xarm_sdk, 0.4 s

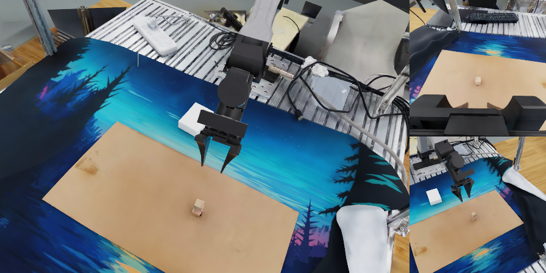R 514 95 115, 70 13 -70, 18 -98 0, 44. Camera 855 199 680, -57 -23 -79, -49 86 10
arm.set_servo_cartesian([514.0, 95.3, 115.3, 179.7, -45.4, 10.6])
arm.set_gripper_position(510)

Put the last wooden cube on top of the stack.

finish()
